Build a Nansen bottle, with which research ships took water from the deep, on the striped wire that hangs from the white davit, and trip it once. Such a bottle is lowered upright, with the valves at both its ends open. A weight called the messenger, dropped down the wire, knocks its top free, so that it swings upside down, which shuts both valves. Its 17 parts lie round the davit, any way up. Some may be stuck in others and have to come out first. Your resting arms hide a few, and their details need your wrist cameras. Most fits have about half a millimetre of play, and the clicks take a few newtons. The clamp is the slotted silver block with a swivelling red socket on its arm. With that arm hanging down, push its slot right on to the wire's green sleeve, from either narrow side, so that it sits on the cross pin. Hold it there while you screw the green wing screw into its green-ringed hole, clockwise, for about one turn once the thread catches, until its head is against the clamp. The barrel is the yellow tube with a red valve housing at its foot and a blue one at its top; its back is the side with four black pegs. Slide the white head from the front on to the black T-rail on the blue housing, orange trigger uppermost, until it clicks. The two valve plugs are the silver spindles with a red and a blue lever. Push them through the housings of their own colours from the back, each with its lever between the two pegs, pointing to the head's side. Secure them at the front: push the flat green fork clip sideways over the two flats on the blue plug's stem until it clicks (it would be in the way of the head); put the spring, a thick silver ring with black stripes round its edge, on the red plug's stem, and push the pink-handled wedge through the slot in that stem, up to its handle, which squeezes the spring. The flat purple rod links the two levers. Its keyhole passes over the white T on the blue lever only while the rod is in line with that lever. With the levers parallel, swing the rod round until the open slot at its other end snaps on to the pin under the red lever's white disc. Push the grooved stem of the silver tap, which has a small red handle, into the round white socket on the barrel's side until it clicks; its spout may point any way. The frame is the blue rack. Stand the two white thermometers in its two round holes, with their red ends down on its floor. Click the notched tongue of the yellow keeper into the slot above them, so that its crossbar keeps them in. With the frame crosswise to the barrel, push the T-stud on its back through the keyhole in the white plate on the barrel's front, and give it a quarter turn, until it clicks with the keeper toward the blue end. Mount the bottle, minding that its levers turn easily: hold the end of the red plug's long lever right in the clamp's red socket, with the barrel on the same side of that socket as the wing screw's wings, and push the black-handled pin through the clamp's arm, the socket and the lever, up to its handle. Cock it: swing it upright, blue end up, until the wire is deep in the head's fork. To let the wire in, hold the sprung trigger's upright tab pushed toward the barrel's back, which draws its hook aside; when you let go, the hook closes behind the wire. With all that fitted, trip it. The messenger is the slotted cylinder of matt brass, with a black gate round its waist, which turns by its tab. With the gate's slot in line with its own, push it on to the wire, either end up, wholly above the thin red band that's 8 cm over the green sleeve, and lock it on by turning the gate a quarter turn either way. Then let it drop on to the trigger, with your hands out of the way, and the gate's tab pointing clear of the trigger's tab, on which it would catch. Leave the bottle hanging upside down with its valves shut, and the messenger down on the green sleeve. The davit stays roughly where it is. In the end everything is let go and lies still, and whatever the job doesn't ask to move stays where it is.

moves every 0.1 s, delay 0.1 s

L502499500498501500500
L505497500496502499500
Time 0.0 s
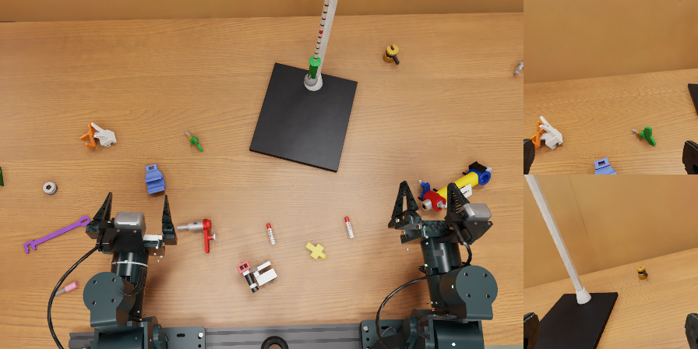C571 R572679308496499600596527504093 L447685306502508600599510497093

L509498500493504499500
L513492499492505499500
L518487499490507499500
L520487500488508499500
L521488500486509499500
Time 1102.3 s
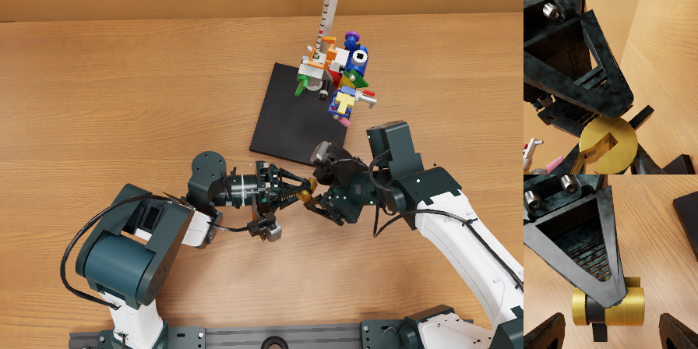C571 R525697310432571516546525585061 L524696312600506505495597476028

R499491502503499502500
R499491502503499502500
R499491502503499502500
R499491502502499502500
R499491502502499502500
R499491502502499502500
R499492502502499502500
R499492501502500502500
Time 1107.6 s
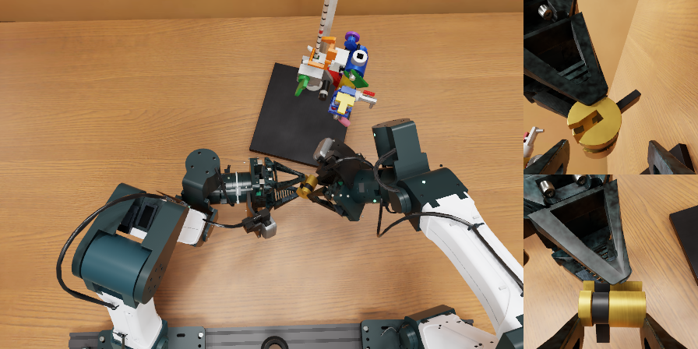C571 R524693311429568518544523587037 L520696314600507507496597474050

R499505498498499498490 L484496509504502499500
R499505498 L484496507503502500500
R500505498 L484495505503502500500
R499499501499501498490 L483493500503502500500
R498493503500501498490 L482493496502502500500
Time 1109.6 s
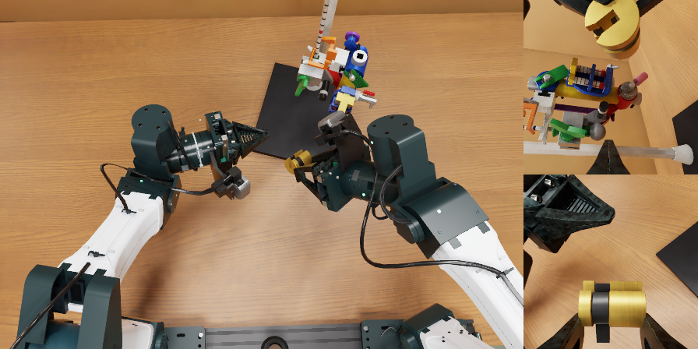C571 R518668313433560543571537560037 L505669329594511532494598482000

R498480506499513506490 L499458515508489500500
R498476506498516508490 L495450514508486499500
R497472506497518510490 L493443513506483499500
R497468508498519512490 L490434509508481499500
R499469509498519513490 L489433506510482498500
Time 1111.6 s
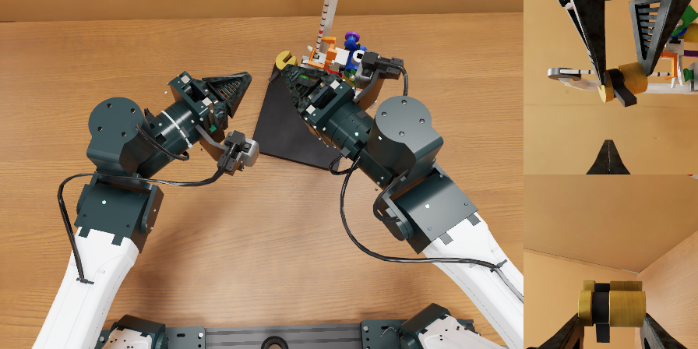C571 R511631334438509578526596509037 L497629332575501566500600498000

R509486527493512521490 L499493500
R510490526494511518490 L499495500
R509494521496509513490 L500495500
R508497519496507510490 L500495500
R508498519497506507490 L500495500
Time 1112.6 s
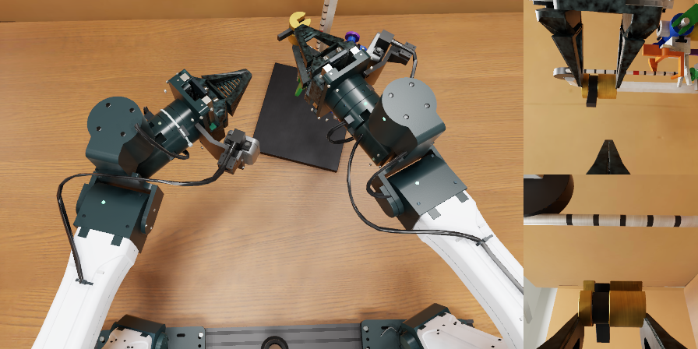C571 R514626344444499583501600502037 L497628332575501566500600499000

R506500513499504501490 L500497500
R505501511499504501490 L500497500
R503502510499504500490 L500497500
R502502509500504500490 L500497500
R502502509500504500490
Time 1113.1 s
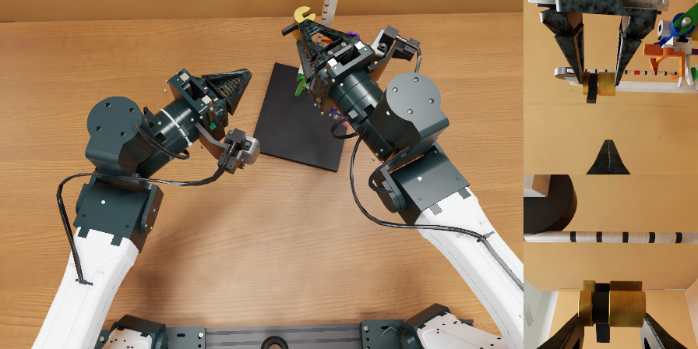C571 R515626345445499583500600501037 L497627332575500566500600499000

R502502509499504500490
R503503509499504500490
R502503509499504500490
R502503509499504500490
R503503509499504500490
R503503509499504500490
R503503509499504500490
R502503509499504500490
R502503509499504500490
R503502507499503500490
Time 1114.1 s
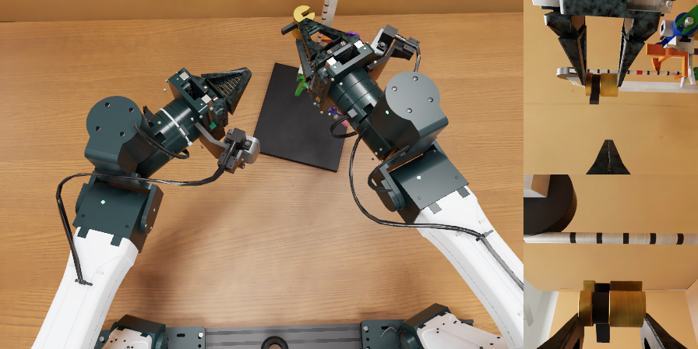C571 R515626345445499583500600501037 L497627332575500567501600499000

R503500506500503500490
R503500506500503500490
R503500505500503500490
R503500505500503500490
R503500505
R502500505
R503500505
R503500505
R502500505
R503500505
R503500505
R503505506499503500490
R504509506498503500490
R504509506498503500490
R506510507499503500490
R508510508499504500490
R509511509499504500490
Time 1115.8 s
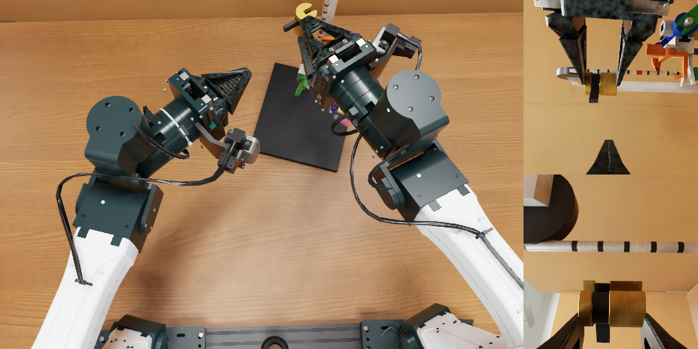C571 R516625346446497584499600503037 L497627332575500567501600499000

R508513509498503500490
R506515507498502500490
R504516506497502499490
R503517506497502499490
R502517505496501499490
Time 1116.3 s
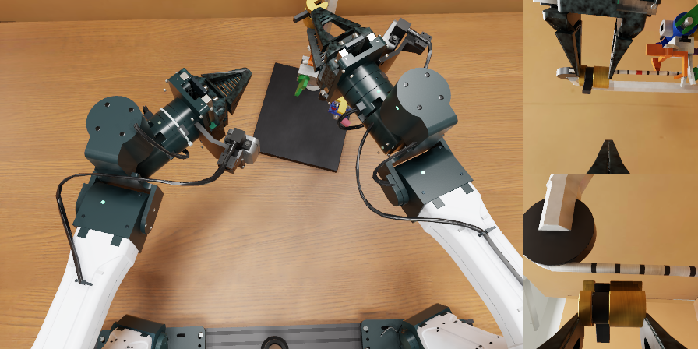C571 R519623348448494585497600505037 L497627332575500567501600499000

R501517505496501499490
R500518504496501499490
R500518504496501499490
R500518504496501498490
R500518504496501498490
R500518504496501498490
R500518504496501498490
R500517504496501498490
R500516504497501499490
R500512503
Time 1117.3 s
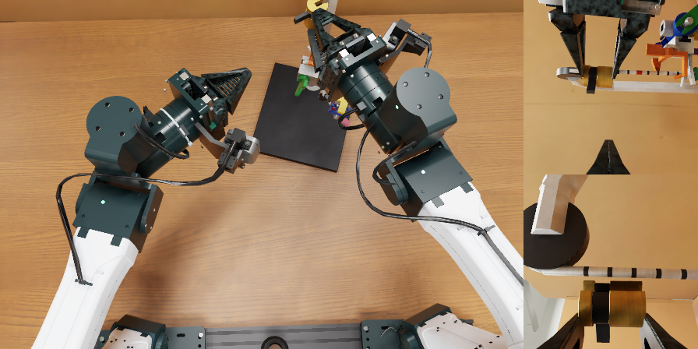C571 R519626348448496585498600504037 L497627332575500567501600499000

R501509502
R501506502
R501505502
R501505502
R501505502
R501505502
R501505502
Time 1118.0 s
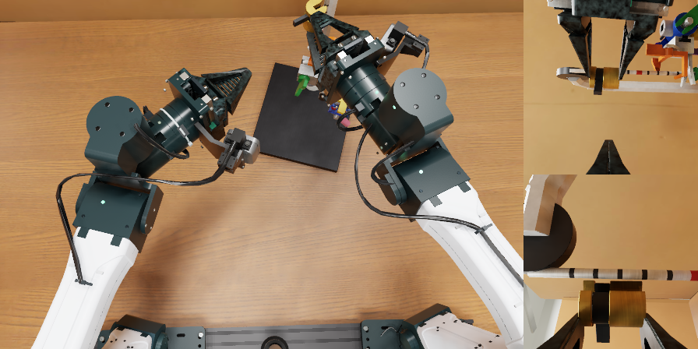C571 R519627348448496585498600503037 L497627332575500567501600499000

R501505501
R501503501
hold
hold
hold
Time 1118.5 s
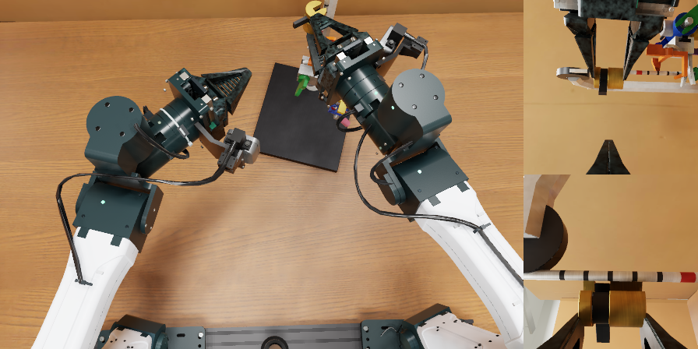C571 R519628349448497585498600502037 L497627332575500567501600499000

hold
R502501501500501500490
R505502503499502500490
R505503503
R504502502
R502502501
R501502501
R501502501
R501502501
R501502501
R501502501
R501502501
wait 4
R502501501
R503501502
R503501502
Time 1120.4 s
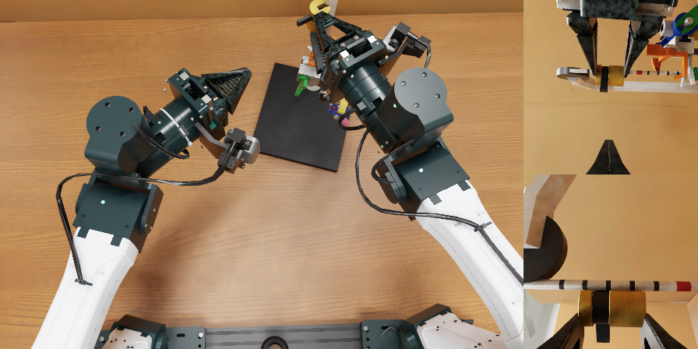C571 R521628350450497586498600502037 L497627332575500567501600499000

R502500501
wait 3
R503499501500501500490
R506499503
R506499503
R508499504
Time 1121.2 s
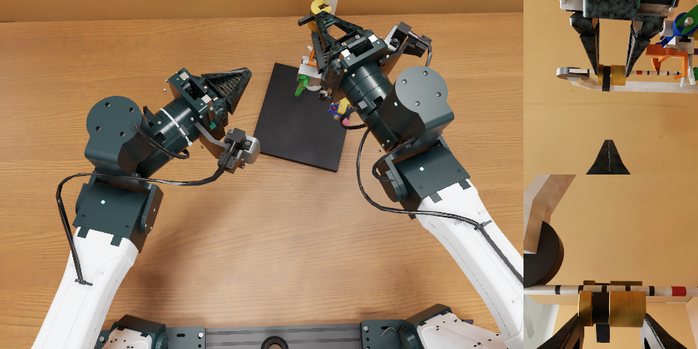C571 R522629351450498586498600501037 L497627332575500567501600499000

R508498504501502500490
R505497502
R503497501
R503497501
R503497501
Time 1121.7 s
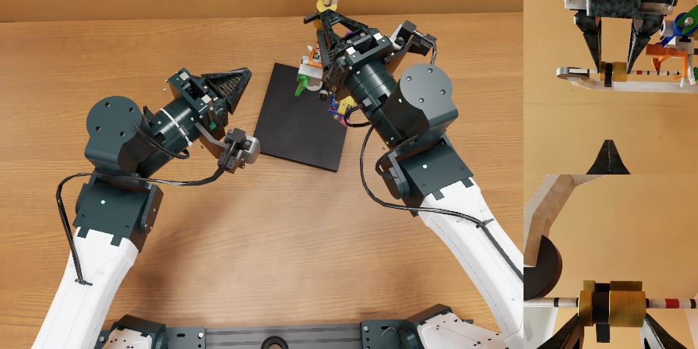C571 R523629351450499587499600501037 L497627332575500567501600499000

R503496501
R503497501
R503497501
R503497501
R503497501
R503497501
R503497501
R503497501
R503497501
R503497501
R503497501
R502497501
R502497501
R502497501
R503497501
R502497501
R502497501
R502497501
R502497501
R502497501
R502497501
R502497501
R502498501 L503501504
R502498501 L507502508500501501500
R502498501 L514502513
R502498501 L519500516500502501500
R502498501 L522498518501502501500
R502498501 L522496518502502500500
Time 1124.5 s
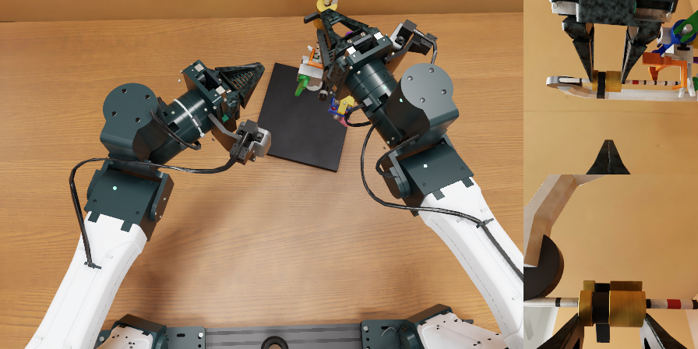C571 R523629351450498587499600501037 L504628336577502564500600497000

R502498501 L522496518502502500500
R502498501 L521497518
R502498500 L514497513
R502498501 L512497512502500500500
R502498501 L511496511
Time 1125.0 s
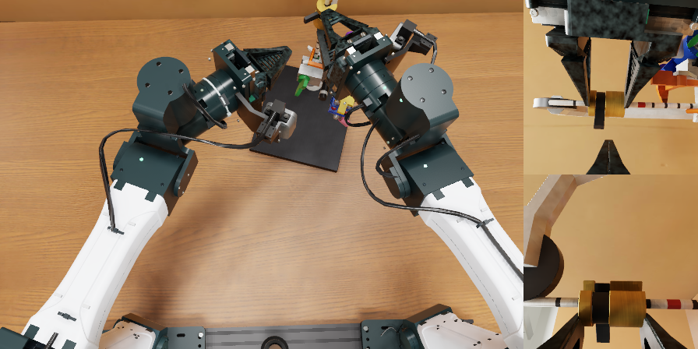C571 R523629351450498587499600501037 L512628341579502561500600497000

R502498500 L512497512502501500500
R502498500 L509499510
R502498501 L507498508
R502498501 L508497507
R502498500 L508497507
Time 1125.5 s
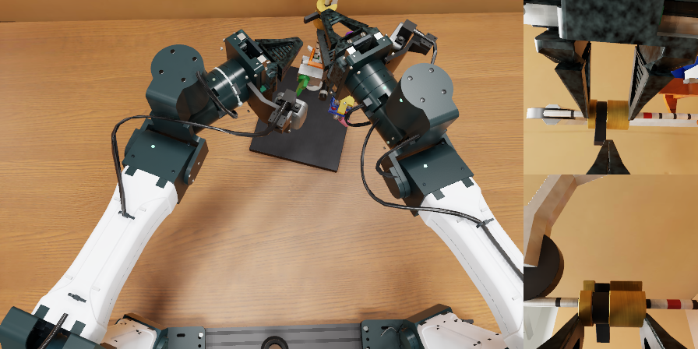C571 R523629351450498587499600502037 L516627344580502560500600497000

R502498500 L507498508
R502498501 L506499507
R502498501 L506498507
R502498501 L504499505
R502498501 L502499505
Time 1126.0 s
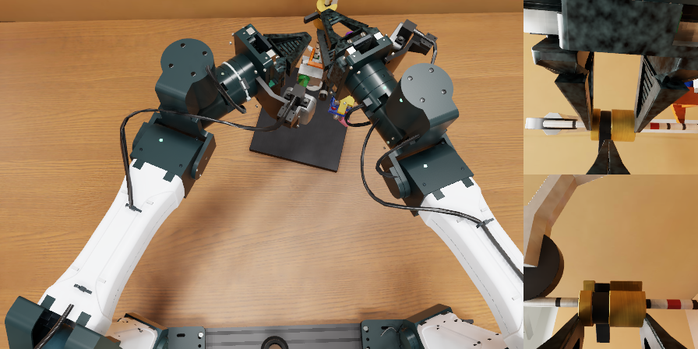C571 R523629351450498587499600502037 L518627346580502560500600497000

R502498500 L501500504
R502498500 L501499504
R502498500 L501500504
R502498500 L501500504
R502498501 L501501504
R502498500 L501500503
R502498500 L501500503
R502498501 L501500503
R502498500 L501500503
R502498500 L501500503
R502498500 L501500503
R502498500 L500500502
R502498501
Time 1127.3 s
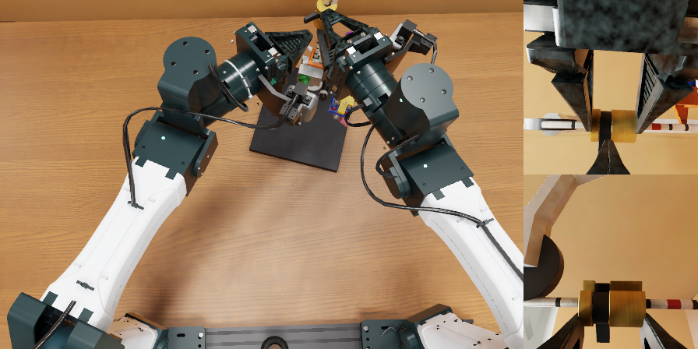C571 R523629351450498587499600502037 L518627346580502561500600498000

R502498500
R502498501
R502498500 L501499501
R502498500 L502499502
R502498501 L504499503
R502498500 L506499504
R502498500 L506499505
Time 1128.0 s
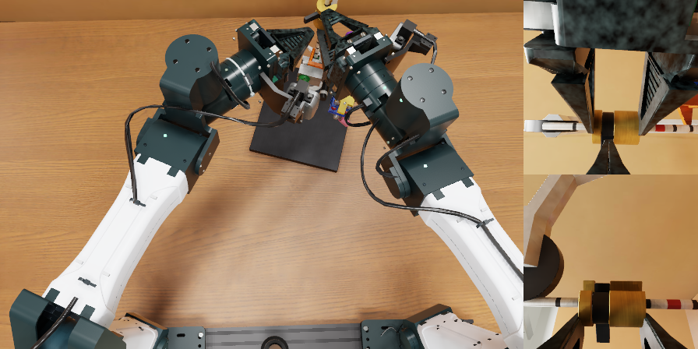C571 R523629351450498587499600502037 L519626347580501561500600499000

R502498500 L505499505
R502498500 L500500507501500500500
R502498501 L495500508
R502498501 L493501509500503500500
R502498500 L493501508499506501500
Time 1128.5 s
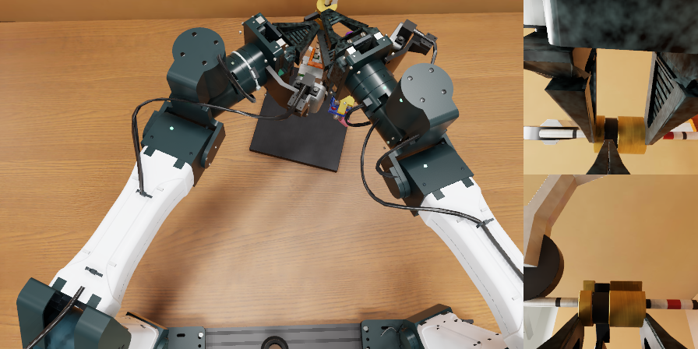C571 R523629351450498587499600502037 L521626350580500560500600500000

R502498500 L491503508499508501500
R502499500 L492504506498509501500
R502499500 L493505506498510501500
R502498500 L493504507498510501500
R502499500 L494505508498510501500
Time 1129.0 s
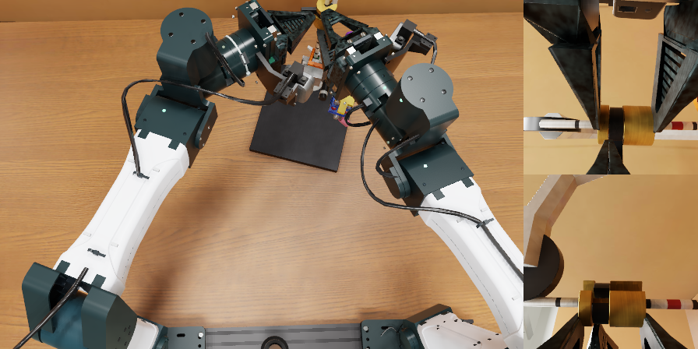C571 R523629351450498587499600502037 L519625353585500552500600500000

R502499500 L494505508499510501500
R502499500 L495505507499510501500
R502499501 L495505507498511501500
R502498501 L497505507498511501500
R502499501 L497506506498511500500
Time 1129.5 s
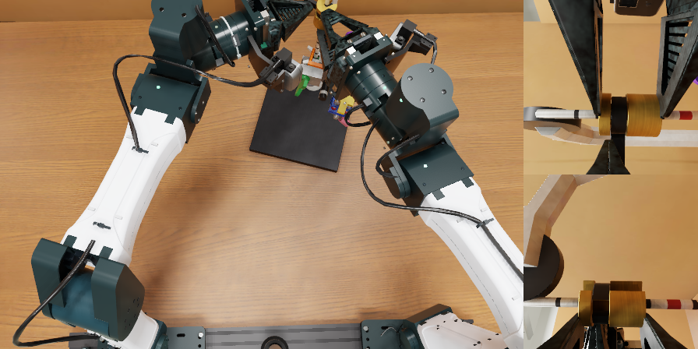C571 R523629351450498587499600502037 L519625357591500542500600501000

R502499500 L499506505498512501500
R502498500 L499506505498512501500
R502498500 L500505504498512501500
R502498500 L500505503498512501500
R502498500 L501505502498511500500
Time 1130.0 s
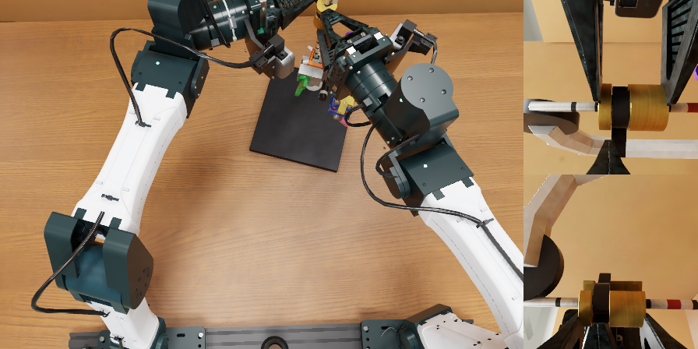C571 R523629351450498587499600502037 L520625359596500528500600501000

R502498500 L502506503498508500500
R502498500 L500506503498504500500
R502499500 L500506504497502500500
R502499500 L500506504497501500500
R502499500 L500506504
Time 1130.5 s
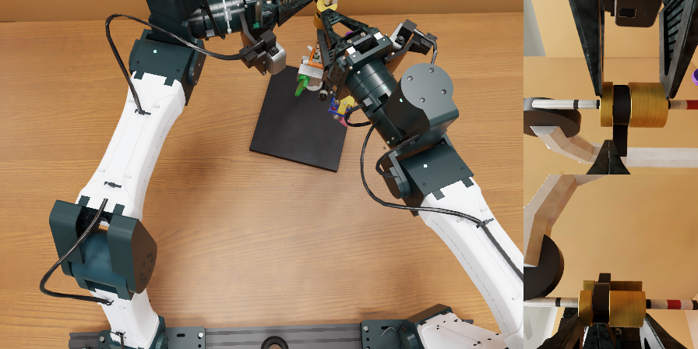C571 R523629351450498587499600502037 L519624360598499522500600502000

R502498500 L500506504497500501500
R502498500 L500506504497499501500
R502499500 L500506504
R502498500 L500506504
R502498500 L500506504
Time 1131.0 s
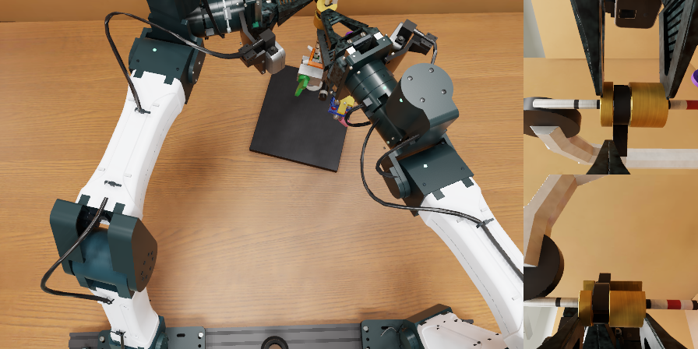C571 R523629351450498587499600502037 L519624360598500521500600501000

R502498500 L500506504
R502498500 L500506504
R502498500 L500506504
R502498500 L500506504
R502498500 L500506503
R502498500 L500506503
R502498500 L500506503
R502498500 L500506503
R502498500 L500506503
R502499500 L500505503
R502498500 L500505503
R502499500 L499505501
R502498500 L497505498
R502498500 L494505497
R502499500 L491505496
R490499495500496501490 L487502494
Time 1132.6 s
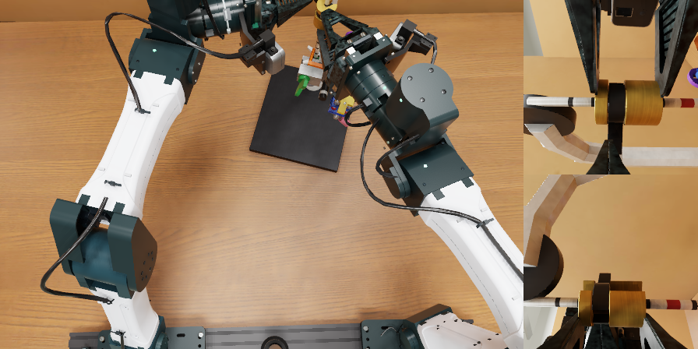C571 R523629351450498587499600502037 L519626360597501522499600499000

R479499488500491501490 L485498490
R480499489500492501490 L480492487
R481499489500492501490 L476486484504502499500
R482499490500491501490 L475480480504500499500
R482499490500491501490 L475476476503498500500
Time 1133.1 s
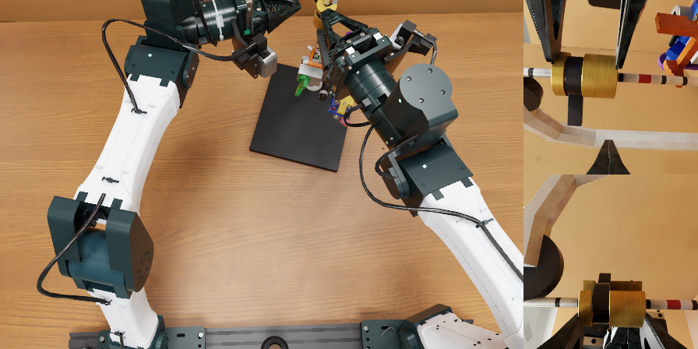C571 R523629351451498587499600502037 L514632362596504527498600494000

R482499490500491501490 L477473470503496501500
R482499490500491501490 L476473467503492502500
R482499490500491501490 L475475464502488504500
R483499490500491501490 L474478461501485506500
R483499490500492501490 L473484459502483508500
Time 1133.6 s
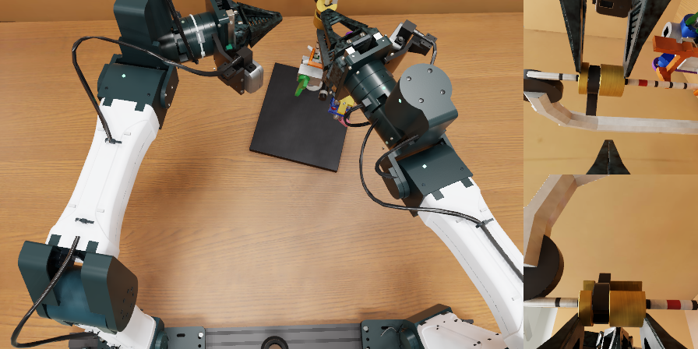C571 R523629351451498587499600502037 L507629352592512538493599486000

R485499491500492500490 L473489458503482510500
R485499491500492500490 L480491469504488507500
R485499491500492500490 L481495472504490507500
R485499491500492501490 L482503473501491508500
R485499491500492501490 L482504471500491508500
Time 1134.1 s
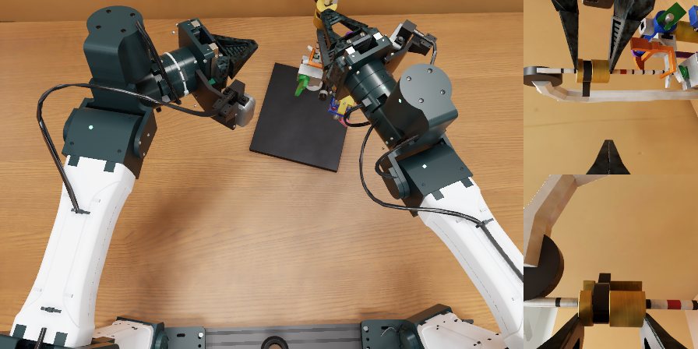C571 R523629351451498587499600502037 L498631341580526555484596479000

R486499492500493500490 L487494477504495505500
R486499492500493500490 L490493479505497503500
R487499492500493500490 L492498480503498503500
R486499492500493500490 L492500479501498503500
R486499492500493500490 L493496479502499502500
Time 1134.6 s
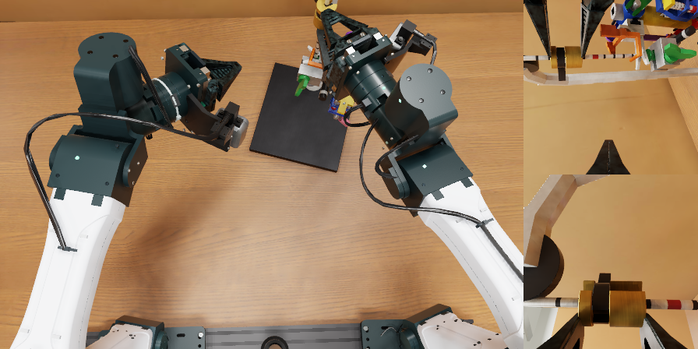C571 R523629351451498587499600502037 L493633336571533562478595476000

R487499492500493500490 L495494480503500501500
R487499492500493500490 L497494483503501500500
R487499492500493500490 L498495483502501500500
R487499492500493501490 L498496483
R487499492500493501490 L497496482502501500500
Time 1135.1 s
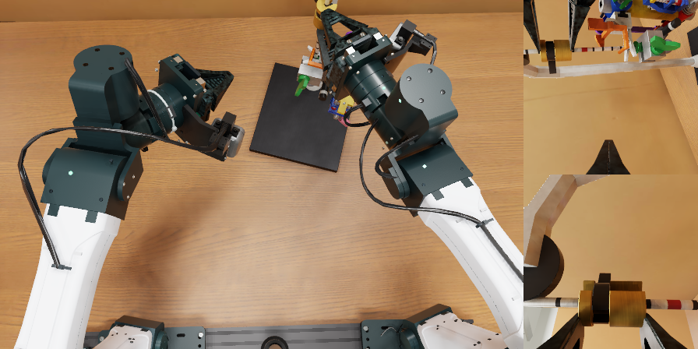C571 R523629351451498587499600502037 L491634334568535565475594475000

R487499492500493500490 L498494483
R487499492500493500490 L500493485503502499500
R487499492500493500490 L501493487503503499500
R487499492500493500490 L502494487502503498500
R487499492500493500490 L503493487502504498500
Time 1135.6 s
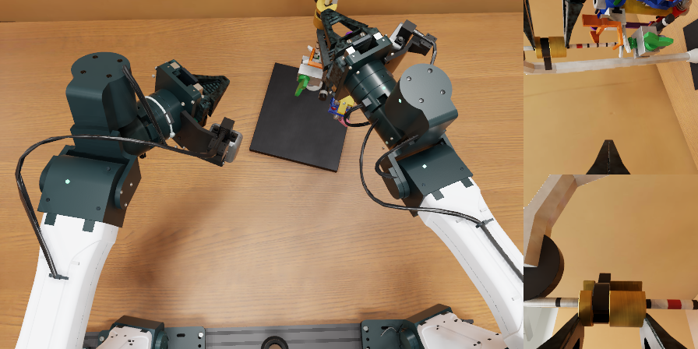C571 R523629351451498587499600502037 L490634333566536566474593475000

R487499492500493500490 L503493487502504498500
R487499492500493500490 L503493487502504498500
R487499493500493500490 L503492487502504498500
R488499493500494500490 L503492487502504497500
R488499493500494500490 L503491487503504497500
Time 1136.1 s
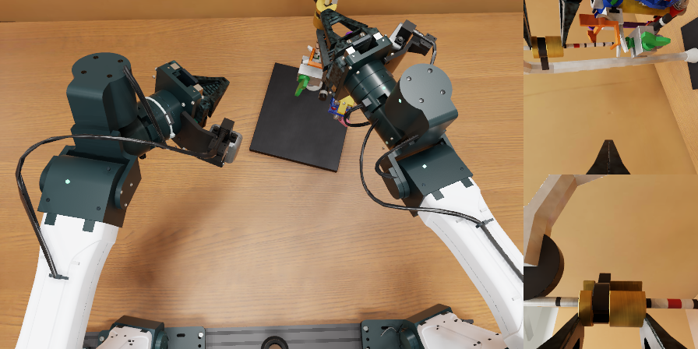C571 R523629351451498587498600501037 L489635333566537566474593474000

R488499493500494500490 L503491487503504497500
R488499493500494500490 L503491487503504497500
R488499493500494500490 L503490487503504497500
R489499493500494500490 L503490488503504497500
R489499493500494500490 L504490490503504497500
R489499493500494500490 L504493491502504498500
R489499493501494500490 L504493491502504498500
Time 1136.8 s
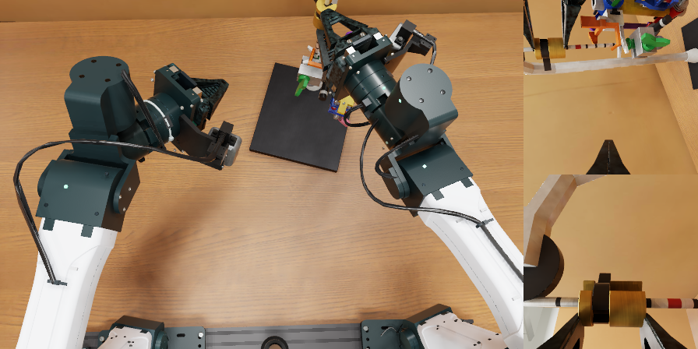C571 R523629351451498587498600501037 L489634332566536566474593475000

R489499493501494500490 L504493492502504498500
R489500494500494499490 L504493492502504498500
R489500494500494499490 L504493492502504498500
R489499494501494500490 L504493491502504498500
R489499493501494500490 L504493492502504498500
R489500494501494500490 L504494492502504498500
R489500494501494500490 L504494493502504498500
R489500493501494500490 L504495493501504498500
R489500493501494500490 L504495493501504498500
R495498496500497500490 L503495493502504498500
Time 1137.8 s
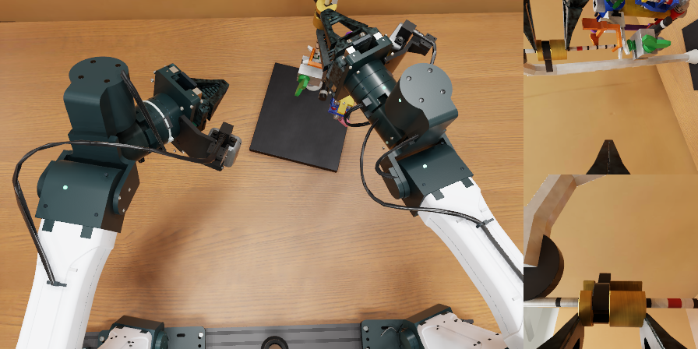C571 R523629351451498587498600501037 L490634331566536566474593475000

R500497499500499500490 L503495493502503498500
R500497499 L503495493501503498500
R499496499 L503494494501503498500
R499497499501499500514 L503494494502503498500
R499497499501499500507 L503494494502503498500
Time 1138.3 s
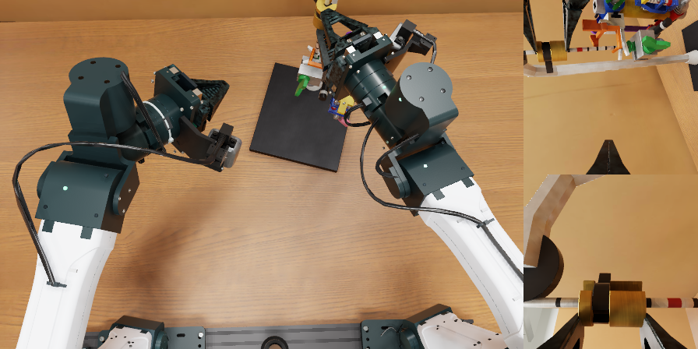C571 R523629351451499587498600500037 L490634331566536566474593475000

R499497499501499500505 L503495494501503498500
R509499504 L503495494501503498500
R511499506501504500500 L503494494502503498500
R517506510499508500500 L503494494502503498500
R519507511498509499500 L503495494501503498500
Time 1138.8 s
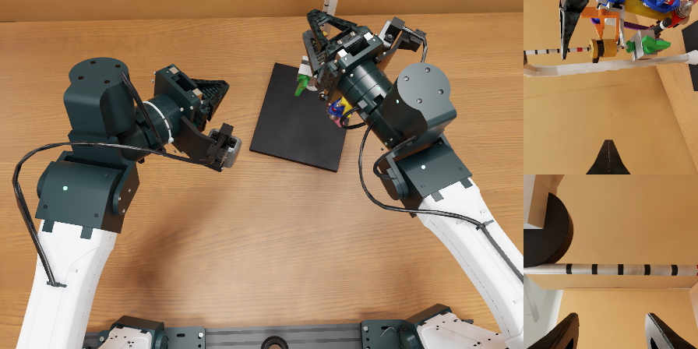C571 R517626348442496581497600502044 L490634331566536566474593475000

R520507512498510499500 L503494494501503498500
R520507512498510499500 L503494494502503498500
R523509507498510499500 L503494494502503498500
R526509503498510499500 L503494494501503498500
R533508492497511499500 L503495494501503498500
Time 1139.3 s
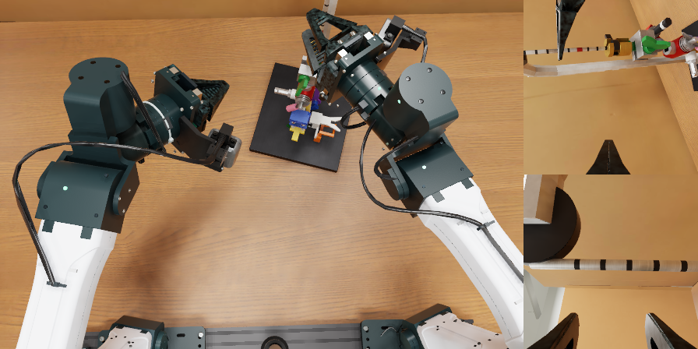C571 R518623347441494581496600505044 L490634331566536566474593475000

R539514485496511498500 L503494494502503498500
R543517483495511498500 L503495494501503498500
R541517486494511498500 L503495494501503498500
R537520495494512498500 L503494494502503498500
R534522500494512498500 L503494494502503498500
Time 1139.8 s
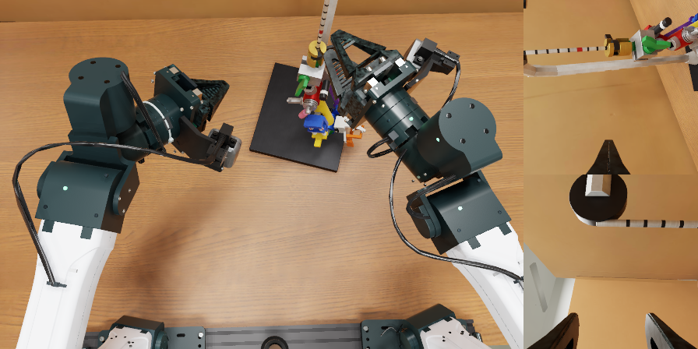C571 R525617333440491580495600508044 L490634331566536566474593475000

R532525504493512497500 L503495494501503498500
R531526507492512497500 L503495494501503498500
R529524508493511498500 L503494494501503498500
R528524510493512498500 L503494494502503498500
R526527512493512498500 L503494494502503498500
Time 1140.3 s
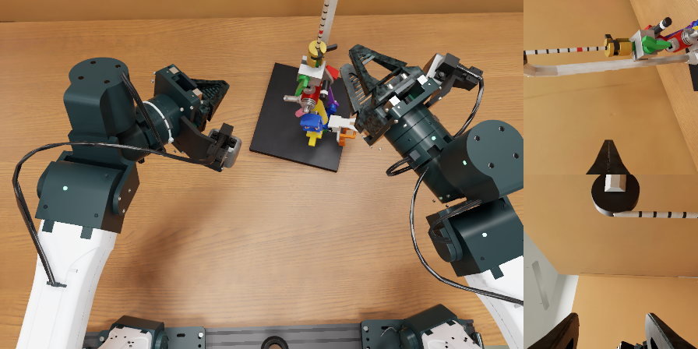C571 R528616327440491580495600507044 L490634331566536566474593475000

R525527513493512498500 L503495494501503498500
R526527514492512498500 L503495494501503498500
R526527513492512498500 L503494494502503498500
R526526513493512498500 L503494494502503498500
R524525515493512498500 L503495494501503498500
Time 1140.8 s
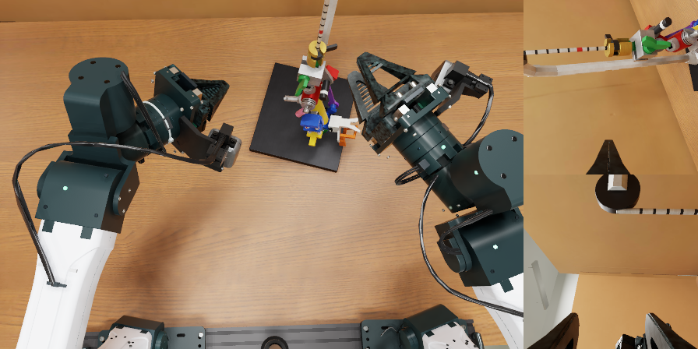C571 R530615324440491580495600507044 L490634331566536566474593475000

R522528518493512498500 L503495494501503498500
R521529520492512498500 L503494494501503498500
R521529520493512498500 L503494494501503498500
R521528521493512498500 L503494494502503498500
R522528521493513498500 L503494494502503498500
R522528521493513498500 L503495494501503498500
R522528521493513498500 L503495494501503498500
R521528520493512498500 L503494494501503498500
R521528520493512498500 L503494494501503498500
R521528521493513498500 L503494494502503498500
R522528521493513498500 L503494494502503498500
R522528521493513498500 L503494494501503498500
R521528520493512498500 L503495494501503498500
R521528520493512498500 L503494494501503498500
R521528521493513498500 L503494494501503498500
R522528521493513498500 L503494494502503498500
R522528521493513498500 L503494494502503498500
R521528521493512498500 L503495494501503498500
R521528521493512498500 L503495494501503498500
R522528521493513498500 L503494494501503498500
R522528521493513498500 L503494494502503498500
R522528521493513498500 L503494494502503498500
R521528521493513498500 L503495494501503498500
R521528521493513498500 L503494494501503498500
R521528520493512498500 L503494494501503498540
R521528520493512498500 L503494494502503498540
